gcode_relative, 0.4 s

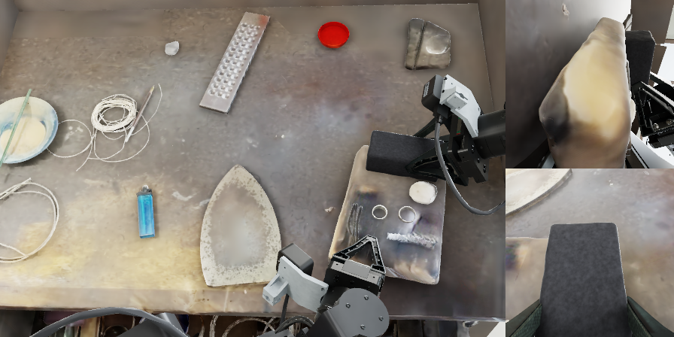R 492 -127 65, 7 83 -56, 96 -21 -19, 48. L 347 -51 48, 87 -31 -38, 36 -12 93, 39. Camera 16 15 882, 48 9 -87, 5 -100 -8

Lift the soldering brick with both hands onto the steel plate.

T1 G91 G1 X-6.9 Y1.6 Z12.3 A-1.2 B-4.0 C0.0 S4.3
T2 G91 G1 X-3.9 Y5.8 Z3.4 A-1.3 B-5.0 C0.3 S32.3
